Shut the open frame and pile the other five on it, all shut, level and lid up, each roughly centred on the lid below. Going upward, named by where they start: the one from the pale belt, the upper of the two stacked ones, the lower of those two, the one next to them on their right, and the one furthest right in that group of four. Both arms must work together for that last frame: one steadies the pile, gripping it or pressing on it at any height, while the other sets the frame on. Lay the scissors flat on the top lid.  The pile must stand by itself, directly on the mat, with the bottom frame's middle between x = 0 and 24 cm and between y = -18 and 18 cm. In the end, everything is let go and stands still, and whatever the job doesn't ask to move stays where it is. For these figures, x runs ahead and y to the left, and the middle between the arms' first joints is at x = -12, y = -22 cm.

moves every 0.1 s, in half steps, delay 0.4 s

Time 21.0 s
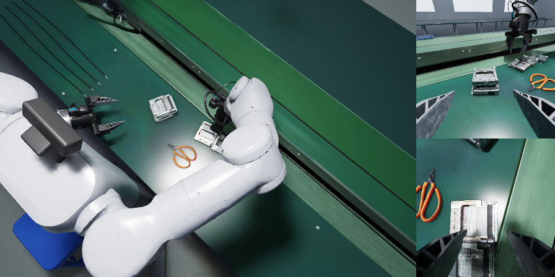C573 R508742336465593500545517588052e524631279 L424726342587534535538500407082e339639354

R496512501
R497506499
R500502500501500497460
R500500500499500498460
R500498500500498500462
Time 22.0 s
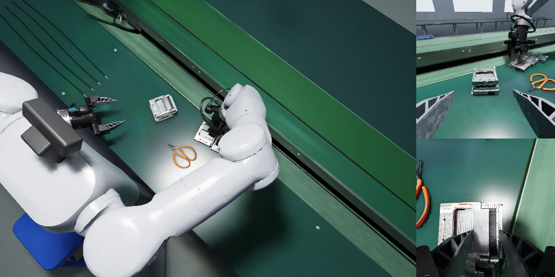C573 R505751335465594499545517588032e523636281 L424726342587534535538500407082e339639354

R499474504
R499488504
R498496501
R498496501
R499496503
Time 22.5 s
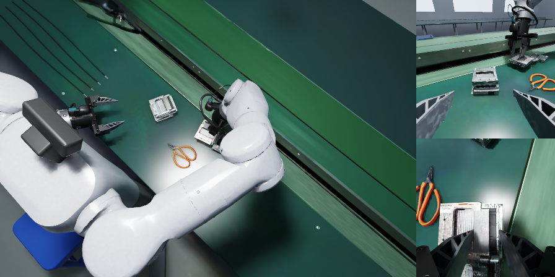C573 R505744335466594499545518588032e524631279 L424726342587534535538500407082e339639354

hold
hold
hold
R485492507500510500490
R473486515500520500490
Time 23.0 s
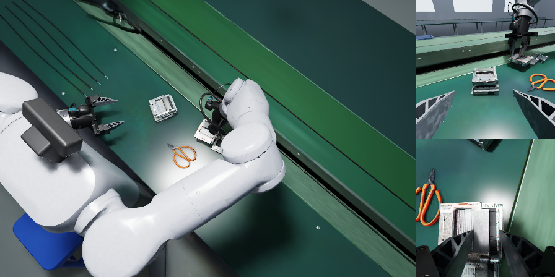C573 R505743335465594499545517588032e524630279 L424726342587534535538500407082e339639354

R448472527501536502490
R429462534501550502490
R408454541501554502490
R401456545500556500490
R388472549501544502490
R379490548501532502490e481544533
R388506543501522502490
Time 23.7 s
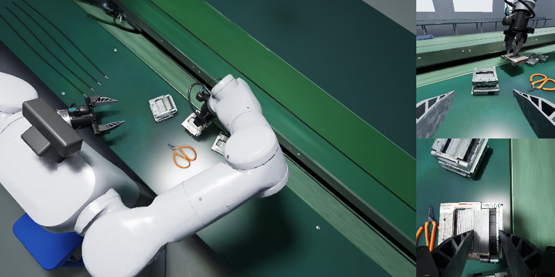C573 R494737342467594510571517569032e525628277 L424726342587534535538500407082e339639354

R397512538499516503490
R438524521499510503490
R467530508
R494526500e489506512
R497518499e491498511
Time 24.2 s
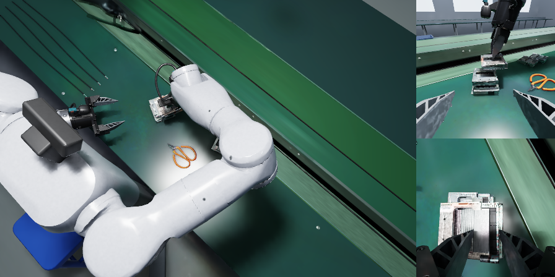C573 R469733355473594522590516539032e522634281 L424726342587534535538500407082e339639354

R500508500499500498521
R501504502499500498521
R502502499500500500518
hold
R504504499
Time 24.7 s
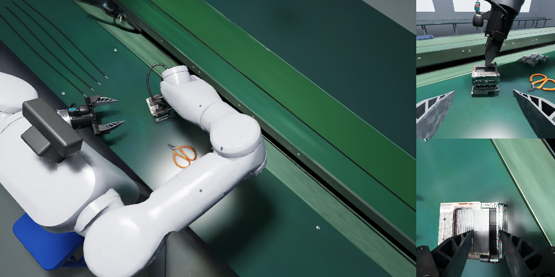C573 R463737356473594522591518537033e518637286 L424726342587534535538500407082e339639354

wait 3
R505484496
R510466491
R549464475502486499500
R582470462502474499500
R620492448499470498500
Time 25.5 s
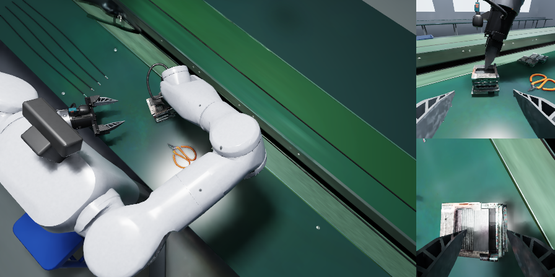C573 R463737356473594522591518537052e519637286 L424726342587534535538500407082e339639354

R629504443499464498500
R637518441499464498500
R633522442501464497500
R633524442499466498500
R630524441499464498500
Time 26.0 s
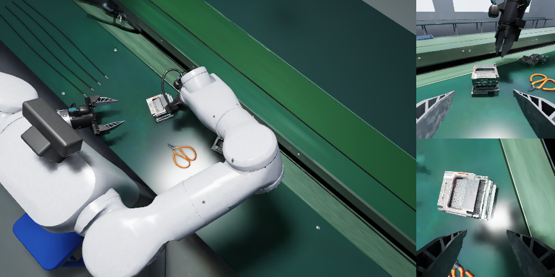C573 R479732347468593516581518556052e525629277 L424726342587534535538500407082e339639354

R622524448501468497500
R607524452499470498500
R575520464497480499500
R549514476499488498500
R520508490500494500500e504514492
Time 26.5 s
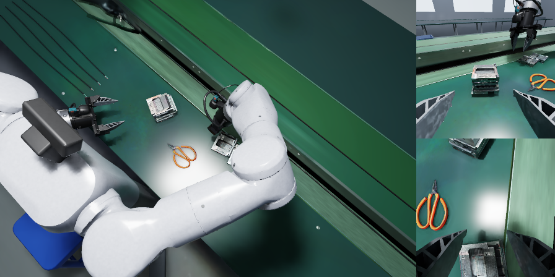C573 R510737332465593505556517581052e528627271 L424726342587534535538500407082e339639354

R505504496
hold
hold
hold
R495516497
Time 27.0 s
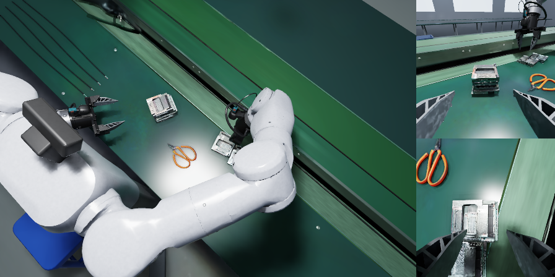C573 R524741326465594499544517588052e529631270 L424726342587534535538500407082e339639354

R492532496
R488544495500502500500
R484548496
R486538496
R489526497
R496512499
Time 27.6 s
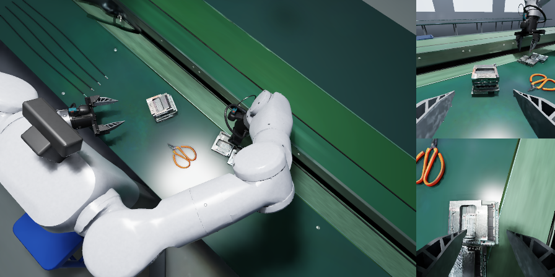C573 R524744326465594500545517588052e529633270 L424726342587534535538500407082e339639354

R497506499
R500502500500500500460
R500502500500500500460
R500500500500500500462
R498500501500500500469
